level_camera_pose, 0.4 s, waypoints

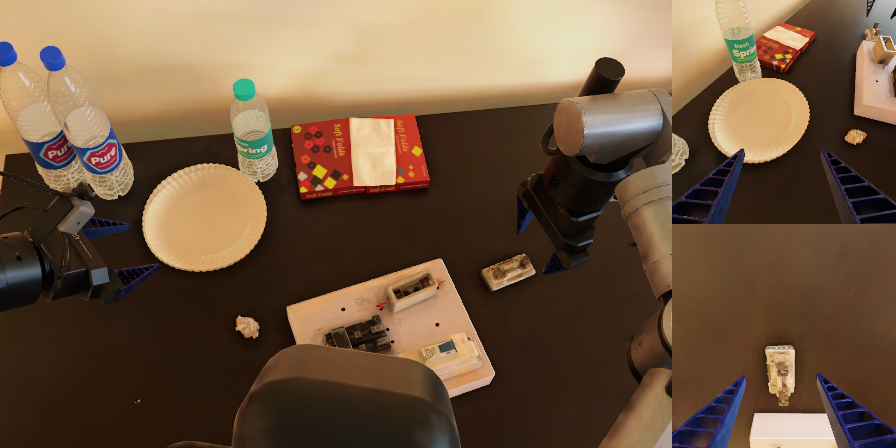R 290 930 486, -4 100 -2, 39 0 -92, 71. L -268 862 454, 68 53 51, 61 -2 -79, 77. Camera 994, 0 87 49, 100 0 0
R573733371496600498539500408071 L433716364568553551561498421077

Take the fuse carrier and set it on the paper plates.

R572736372496600499539500408060 L433716364568553551561498421076
